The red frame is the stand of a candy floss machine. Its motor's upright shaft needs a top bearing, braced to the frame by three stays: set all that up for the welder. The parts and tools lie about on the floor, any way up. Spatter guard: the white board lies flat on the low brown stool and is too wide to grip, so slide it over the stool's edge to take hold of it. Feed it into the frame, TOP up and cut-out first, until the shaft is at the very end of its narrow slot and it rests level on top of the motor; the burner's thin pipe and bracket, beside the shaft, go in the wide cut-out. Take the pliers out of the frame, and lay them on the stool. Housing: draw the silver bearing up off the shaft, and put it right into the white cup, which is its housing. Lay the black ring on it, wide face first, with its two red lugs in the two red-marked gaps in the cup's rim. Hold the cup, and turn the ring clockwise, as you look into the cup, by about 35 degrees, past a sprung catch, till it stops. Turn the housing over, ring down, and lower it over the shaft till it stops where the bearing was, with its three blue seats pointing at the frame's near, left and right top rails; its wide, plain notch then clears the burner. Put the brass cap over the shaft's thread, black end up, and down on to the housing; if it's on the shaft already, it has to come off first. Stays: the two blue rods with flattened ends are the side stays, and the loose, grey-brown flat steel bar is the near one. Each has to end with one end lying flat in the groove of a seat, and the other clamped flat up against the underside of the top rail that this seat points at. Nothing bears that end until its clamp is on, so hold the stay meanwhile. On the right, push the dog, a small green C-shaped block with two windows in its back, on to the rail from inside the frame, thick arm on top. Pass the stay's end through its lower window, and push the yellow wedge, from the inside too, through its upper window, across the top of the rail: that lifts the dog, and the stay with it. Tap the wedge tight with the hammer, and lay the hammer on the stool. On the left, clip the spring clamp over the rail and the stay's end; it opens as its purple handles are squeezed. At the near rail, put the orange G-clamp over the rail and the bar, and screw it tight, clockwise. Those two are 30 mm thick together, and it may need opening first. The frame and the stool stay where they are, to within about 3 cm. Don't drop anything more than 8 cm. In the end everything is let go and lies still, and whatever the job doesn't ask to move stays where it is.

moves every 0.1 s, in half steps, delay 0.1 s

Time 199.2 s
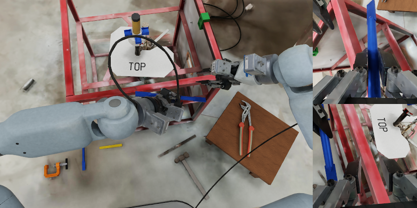C571 R544666329442576528509472595027e634644240 L532674314562564545483568428013e397622260

R502458621512510487500e454476591 L531430605505490478490
R495462618508510487500 L517462621502490482490e529500522
R495464620506510487500 L507484630500488486490e533504524
R488466622506510485500 L494506638499486490490
R486472625506510483500 L492516638499488490490
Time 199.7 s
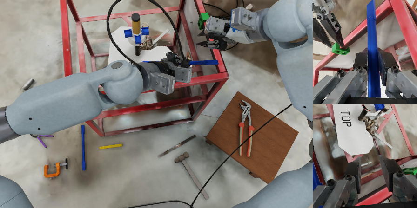C571 R543656360455580540512461591027e621636262 L539661341568552552500571430013e405623265

R474478622506510483500e408434573 L483528635499486492490
R468482621504510482500e397432567 L477530634499486492490
R459492612503510480500 L474532626499486492490
R450502604502510482500 L468534621501484494490
R442516587502510484500 L471532601501484494490e531550522
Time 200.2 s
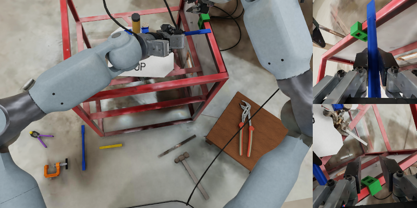C571 R534652390472584546511455589027e595623281 L535667373566547559512571431013e414631272

R440524573502510484500 L475528587501486494490e528552520
R437534554502508484500 L482522564499490494490
R436538544502506486500e398492523 L483516550501490496490
R446538529499504490500e415496515 L490508527
R461532521501504490500 L499504508
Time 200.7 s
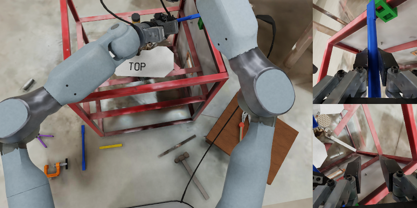C571 R517658405486586549510452587027e568619290 L530672390561544566522571433013e420639276

R474522515501504494500
R479520509499504496500
R489512505
R498508502
R500504500
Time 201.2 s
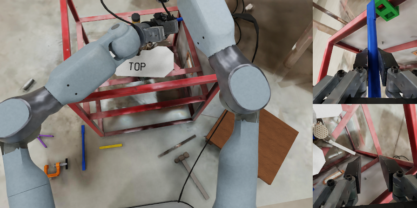C571 R512662408491586550511451586027e557620292 L530673391561544567522571433013e420639276

R500504500
R500504500
R500504500
R498506500
R498506498
R498504498
R498504500
R498504500
R498504500
R498504500
R498504500
R498504500
R498504500
R496504499
R496504499
hold
